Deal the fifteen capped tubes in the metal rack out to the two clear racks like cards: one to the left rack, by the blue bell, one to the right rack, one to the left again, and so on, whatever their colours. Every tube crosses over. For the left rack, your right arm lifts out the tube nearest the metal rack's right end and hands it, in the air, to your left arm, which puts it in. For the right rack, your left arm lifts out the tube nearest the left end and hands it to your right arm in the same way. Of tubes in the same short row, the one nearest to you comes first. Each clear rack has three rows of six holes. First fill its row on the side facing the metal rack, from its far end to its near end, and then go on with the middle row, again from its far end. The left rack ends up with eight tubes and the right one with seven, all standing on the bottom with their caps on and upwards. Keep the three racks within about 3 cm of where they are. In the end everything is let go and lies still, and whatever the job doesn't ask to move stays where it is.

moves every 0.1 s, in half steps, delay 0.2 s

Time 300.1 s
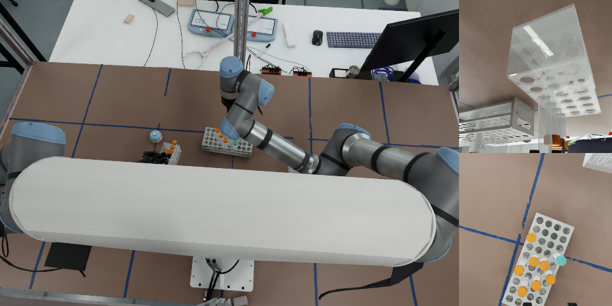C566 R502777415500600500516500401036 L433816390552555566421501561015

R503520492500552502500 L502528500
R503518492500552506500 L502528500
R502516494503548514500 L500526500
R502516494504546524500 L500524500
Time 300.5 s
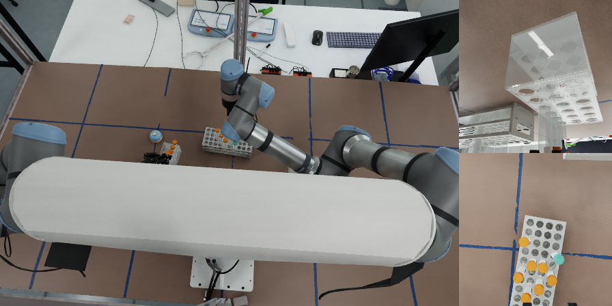C566 R503780415499600500495500400036 L433819390552555566421501561015

R500514494506544530500 L500520500
R500512494509542535500 L500518500
R500508498511542537500 L502516502
R502506498513540537500 L502516502
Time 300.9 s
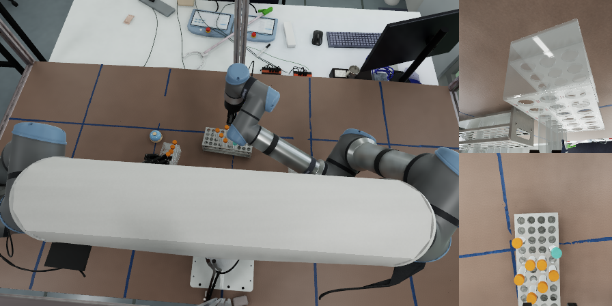C566 R503782414490599503476500403036 L433822390552555566421501561015

R500504498513540537500 L502514500
R500504498515540537500 L500514500
R498504498517540535500 L500512500
R498504498519540535500 L500512500
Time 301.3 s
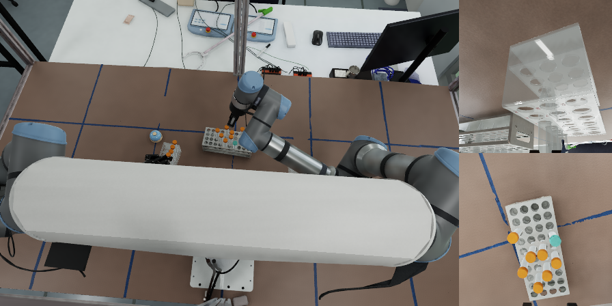C566 R503783414476596511459500409036 L433823390552555566421501561015

R498502498521540535500 L500510500
R498502498521538535500 L500510500
R498500498525530538500 L502510500
R498500498527522540500 L502510500
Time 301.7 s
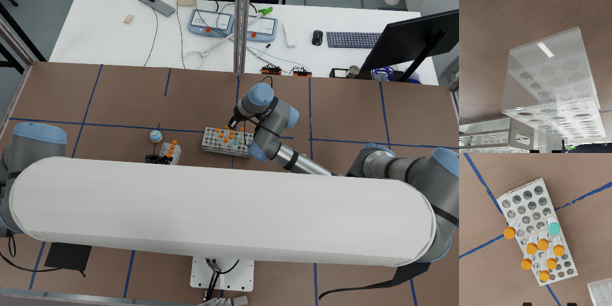C566 R503784414466591524444501417036 L433824390552555566421501561015

R498500498529514542500 L502510502
R498500498531508544500 L502510502498500502490
R498498498533504544500 L502510502
R498498496535502543500 L502510502
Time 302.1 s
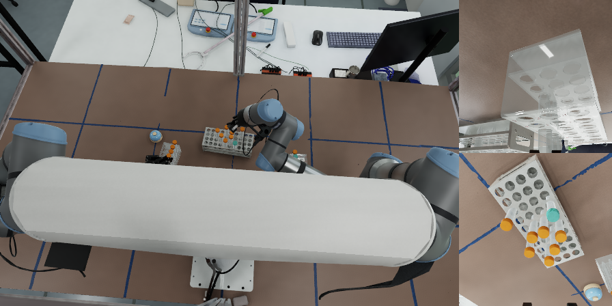C566 R503785414454581537437500422036 L433825390552555566421501561015

R498498496535500543500 L502510502498500504490
R500502498535500543500 L502510502
R500502498527500534500 L500508502
R502502498518500523500 L500506502
